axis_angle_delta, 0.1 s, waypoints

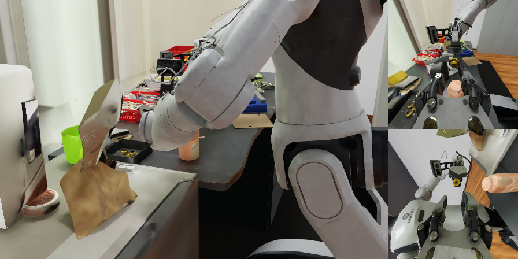R 336 -35 238, -18 98 -9, 2 -9 -100, 34. L 322 46 219, 21 -97 13, -98 -21 1, 21. Camera -169 1136 543, 36 -86 -35, -92 -39 -1

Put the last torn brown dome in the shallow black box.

right rotation: 0.90 -0.44 -0.07 0.1; gripper: 3.4
left position: 0.5 -1.5 0.4; rotation: -0.95 -0.27 -0.16 3.9; gripper: 0.9
